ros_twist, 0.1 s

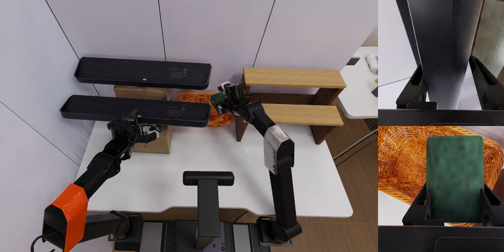R 505 -91 157, 68 32 -66, 43 -90 0, 51. L 346 262 261, 94 0 -34, -34 5 -94, 53. Camera -111 40 901, 55 2 -84, 2 -100 -1

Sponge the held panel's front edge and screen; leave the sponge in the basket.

right_twist: {linear: {x: 0.071, y: 0.027, z: -0.112}, angular: {x: 0.00, y: 0.00, z: 0.00}}
right_gripper: {position: 0.010}
left_twist: {linear: {x: 0.028, y: -0.003, z: -0.042}, angular: {x: -0.04, y: 0.01, z: -0.03}}
left_gripper: {position: 0.012}
